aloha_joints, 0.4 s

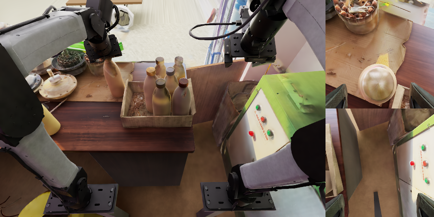R joints 3 81 95 -80 7 7, 302 -249 277, 40 -11 -91, -12 -99 7, 73. L joints -13 97 89 -45 -20 -27, 445 196 220, 63 21 -75, 35 -94 3, 64. Camera -97 -19 568, 62 0 -78, -1 -100 -2
[-0.228, 1.699, 1.550, -0.779, -0.348, -0.475, 0.65, 0.046, 1.422, 1.660, -1.394, 0.130, 0.116, 0.74]

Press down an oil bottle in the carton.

[-0.208, 1.766, 1.535, -0.731, -0.338, -0.458, 0.62, 0.046, 1.422, 1.660, -1.394, 0.130, 0.116, 0.75]
